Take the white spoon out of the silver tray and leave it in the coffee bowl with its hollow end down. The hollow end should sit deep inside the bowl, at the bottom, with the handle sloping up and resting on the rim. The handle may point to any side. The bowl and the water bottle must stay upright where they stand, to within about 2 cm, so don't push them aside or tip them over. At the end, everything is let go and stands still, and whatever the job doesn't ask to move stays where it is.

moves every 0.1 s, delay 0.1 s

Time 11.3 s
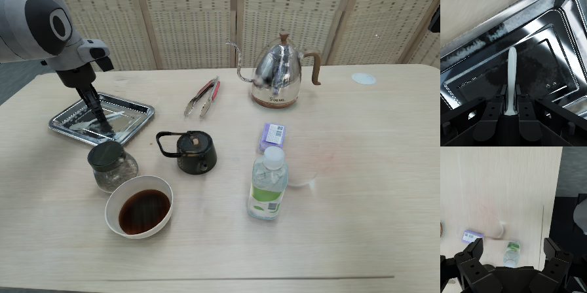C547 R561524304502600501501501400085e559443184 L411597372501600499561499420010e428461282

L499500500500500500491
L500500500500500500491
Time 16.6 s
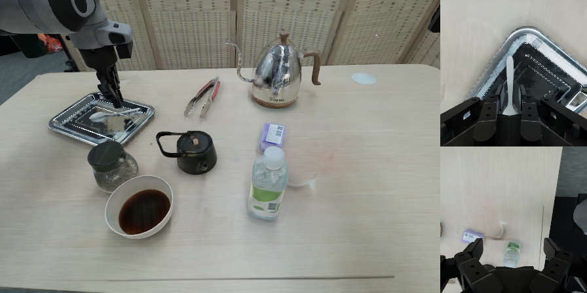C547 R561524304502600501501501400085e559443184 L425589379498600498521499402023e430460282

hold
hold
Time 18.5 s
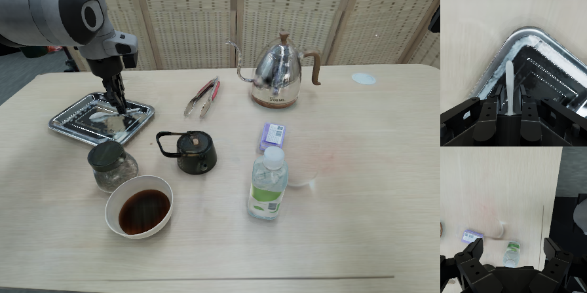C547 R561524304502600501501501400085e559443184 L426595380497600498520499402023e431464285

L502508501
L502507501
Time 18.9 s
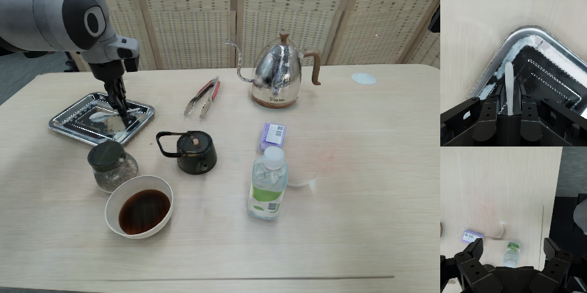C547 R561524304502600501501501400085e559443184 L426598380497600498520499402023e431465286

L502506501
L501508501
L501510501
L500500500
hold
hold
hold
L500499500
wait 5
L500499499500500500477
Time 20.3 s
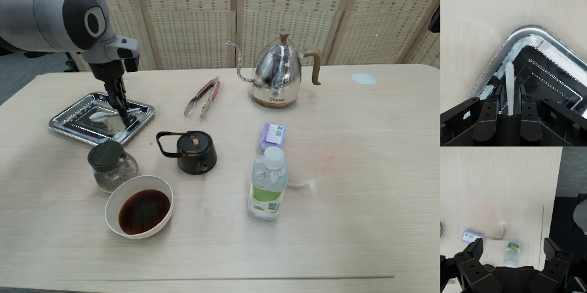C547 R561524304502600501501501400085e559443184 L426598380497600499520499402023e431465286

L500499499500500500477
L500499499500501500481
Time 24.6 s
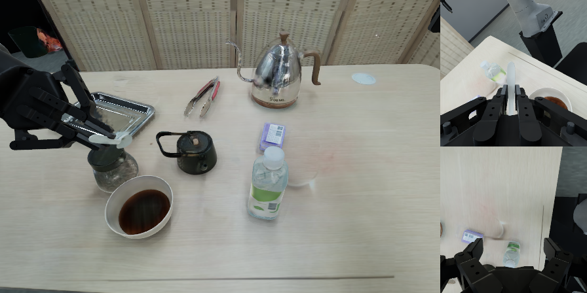C547 R561524304502600501501501400085e559443184 L459551302585546473450553432010e430436239

L497519467503511484490
L496519470503511485490
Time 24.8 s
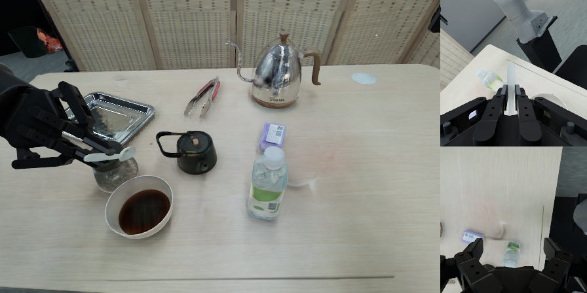C547 R561524304502600501501501400085e559443184 L459554297586541470450558436010e428437242

L496515476502509487490
L496512480502507489490
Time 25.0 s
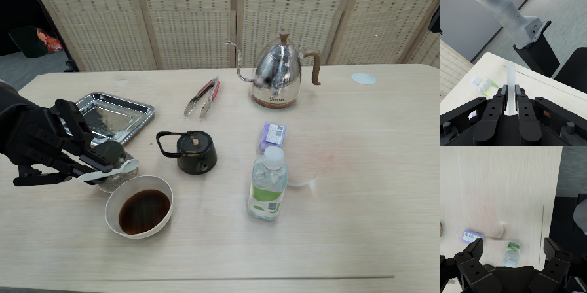C547 R561524304502600501501501400085e559443184 L459557292587537466450562439010e425438246

L496509484502506490490
L496507487502505491490
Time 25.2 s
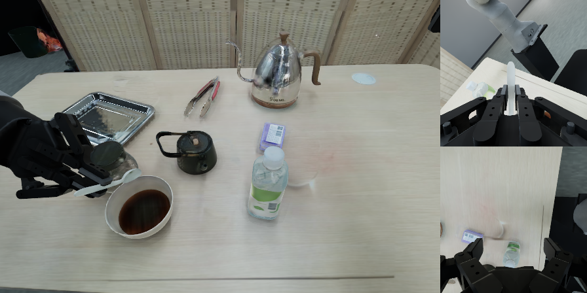C547 R561524304502600501501501400085e559443184 L459560289587533463450564441010e423439249

L496506489501505492490
L496505490501504492490
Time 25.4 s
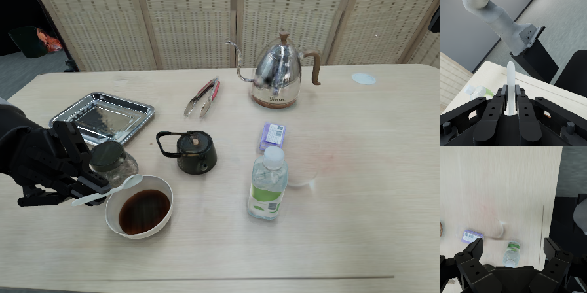C547 R561524304502600501501501400085e559443184 L459561287587531462451566443010e422440251

L496504492501504493490
L496504493501504493490
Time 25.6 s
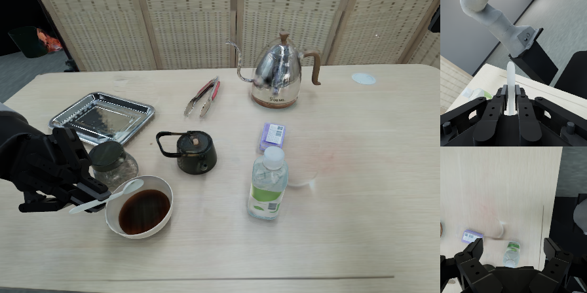C547 R561524304502600501501501400085e559443184 L458562286587530460451567444010e421441252

L496503493501504493490
L497502496501503494490
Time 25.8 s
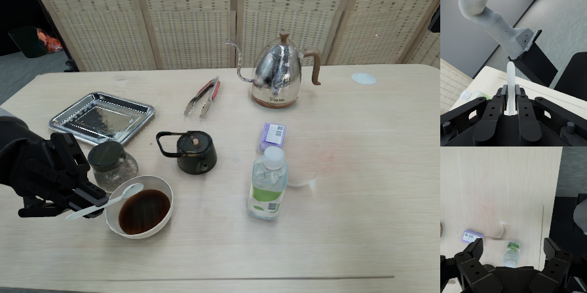C547 R561524304502600501501501400085e559443184 L458563284587528458452568445010e418442253

L498502500501502495490
L499502502501501496490
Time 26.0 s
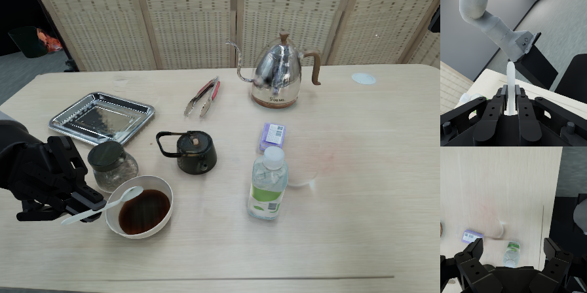C547 R561524304502600501501501400085e559443184 L458563283587526458453569445010e416442253

L500502502501501497490
L500501502501501498490
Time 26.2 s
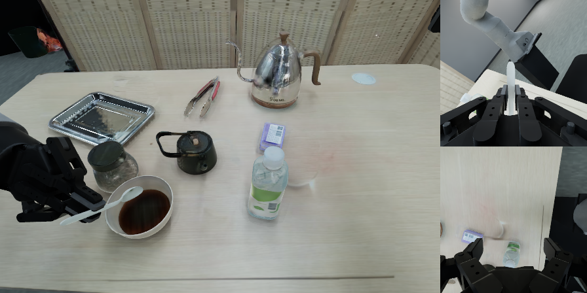C547 R561524304502600501501501400085e559443184 L457563283587525458453569445010e415443253

L500501502
L499501502
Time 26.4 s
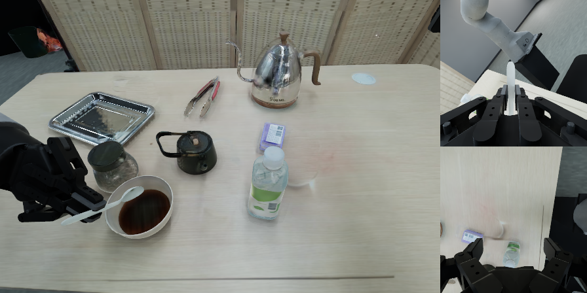C547 R561524304502600501501501400085e559443184 L458563283587525458454570446010e415443254

L499501501
hold
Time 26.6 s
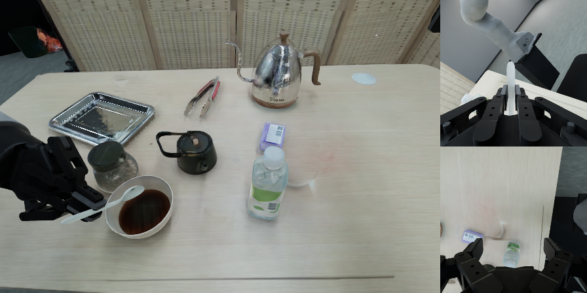C547 R561524304502600501501501400085e559443184 L457563283587525457454570446010e414443254

hold
hold
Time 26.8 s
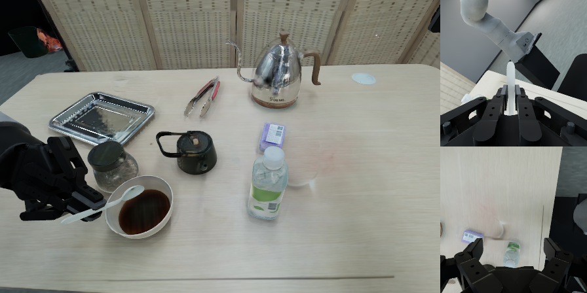C547 R561524304502600501501501400085e559443184 L457563284587524457454571446010e414443254

hold
hold
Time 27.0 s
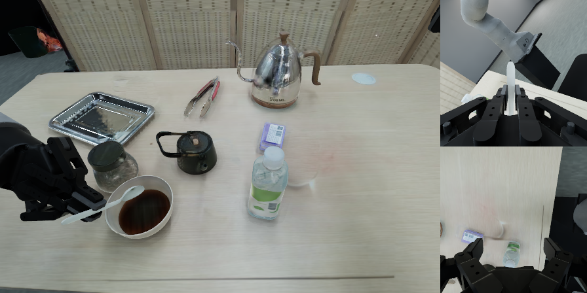C547 R561524304502600501501501400085e559443184 L457563284587524457454571446010e413444254

hold
L499513500500499498490
L498523499501497497490
L497531500500496496490e447526509
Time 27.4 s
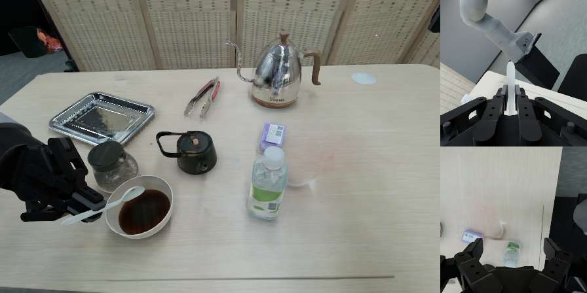C547 R561524304502600501501501400085e559443184 L457564283587525457454571447010e412444254

L498531500499495494490
L500525500499495495490
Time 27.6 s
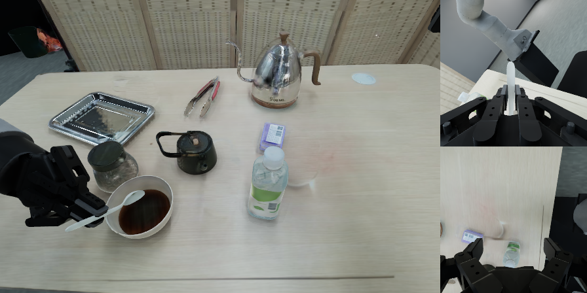C547 R561524304502600501501501400085e559443184 L456568283588524459455572447010e406447255

L501521502499497496490
L502518502500498498490e465522501
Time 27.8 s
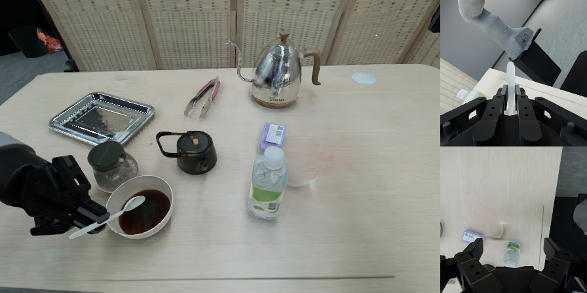C547 R561524304502600501501501400085e559443184 L456573283590520461460573445010e398451256

L501516502e467520498
L501514502
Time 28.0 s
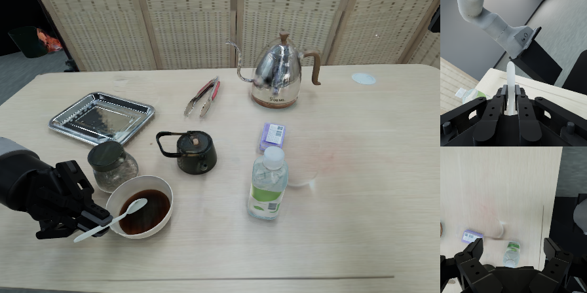C547 R561524304502600501501501400085e559443184 L456575283590520461460575447010e394453256

L500513502498498499490
L500513502497498500490e470521496
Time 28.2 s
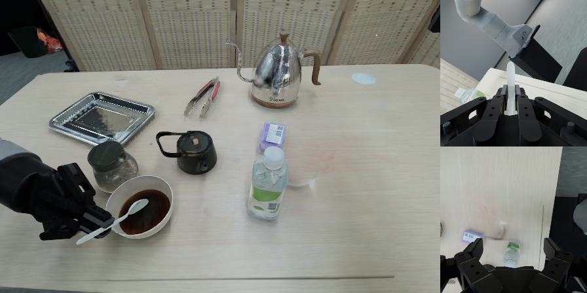C547 R561524304502600501501501400085e559443184 L456576283590520462461576447010e391455256

L501514501496498500490e469522494
L502511502496498500490
